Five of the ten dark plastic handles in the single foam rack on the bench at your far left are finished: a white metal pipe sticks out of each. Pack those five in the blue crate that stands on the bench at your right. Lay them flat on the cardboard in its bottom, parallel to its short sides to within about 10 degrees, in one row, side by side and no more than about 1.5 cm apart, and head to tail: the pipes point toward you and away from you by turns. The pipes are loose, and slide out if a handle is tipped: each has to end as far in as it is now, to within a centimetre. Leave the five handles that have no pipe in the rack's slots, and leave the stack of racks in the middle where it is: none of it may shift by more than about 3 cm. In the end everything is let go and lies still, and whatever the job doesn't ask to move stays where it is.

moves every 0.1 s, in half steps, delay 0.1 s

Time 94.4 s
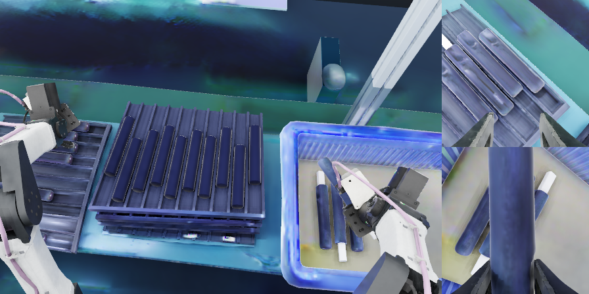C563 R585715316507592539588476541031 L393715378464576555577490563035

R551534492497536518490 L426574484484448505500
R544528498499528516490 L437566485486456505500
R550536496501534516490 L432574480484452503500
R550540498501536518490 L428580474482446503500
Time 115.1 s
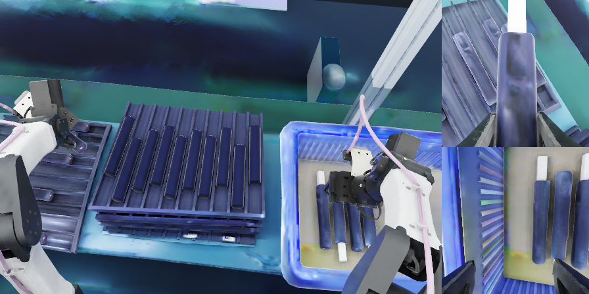C563 R569705325479594526597523494062 L398705370460576551561481577030

R420464527494504519500 L598458494515538487490
R436470521495502516500 L580464499515532489490
R436472521493504517500 L586464501515534489490
R431476520492506519500 L590468497515534487490
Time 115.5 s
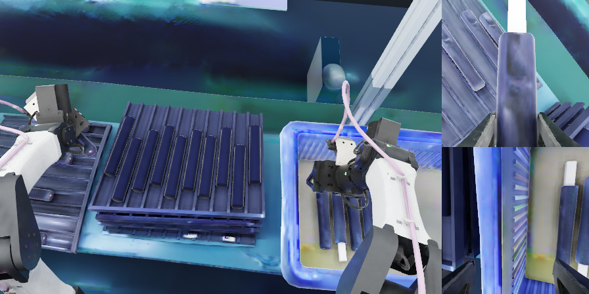C563 R559701329474593525596529495062 L407701367469576557569476569030

R420474527492504521500 L601468488515538485490
R434482522491502517500 L584468495515532487490
R435488519490504519500 L588468497515534487490
R432492522488504519500 L592472494515534487490
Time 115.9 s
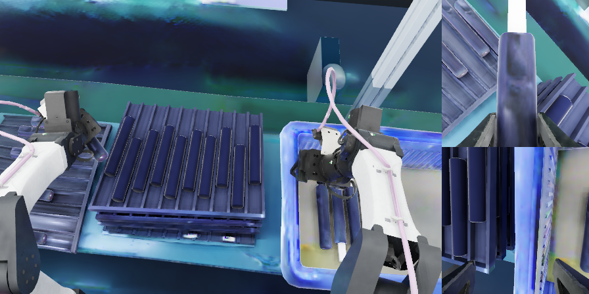C563 R548696333467591525593535495062 L419697364481575564576470558030

R418492527488504521500 L605476485515538485490
R434494522489502517500 L588476491513532487490
R436494521489504517500 L590474495515534485490
R432494524488504519500 L592476492515534485490
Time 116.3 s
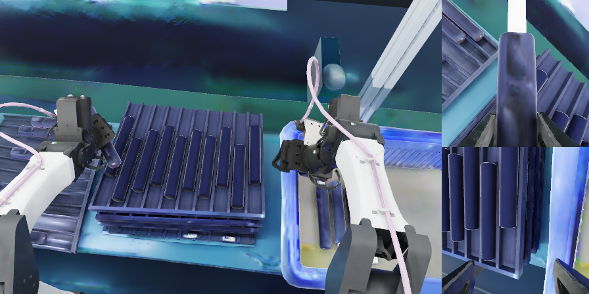C563 R537693336460589522591542495062 L430696361493574567581466547030

R420492531488502519500 L605480483513538483490
R434496524489500517500 L589480489513532485490
R434496522489502517500 L592480490513534483490
R432496524487502517500 L593482486513534483490
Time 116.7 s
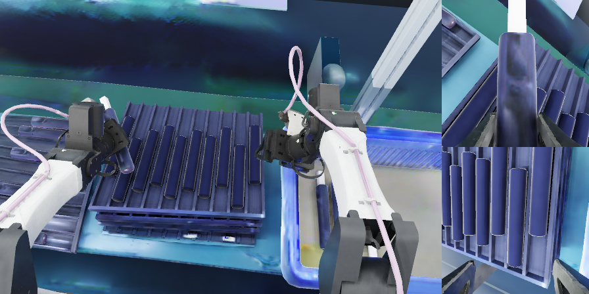C563 R527691340454587520588548495062 L440695358504573568585461537030

R418494531488502519500 L605484481512538481490
R432498524489500517500 L589482487513532483490
R432500522491502515500 L591482486512534481490
R430500528491502513500 L595484484512534481490
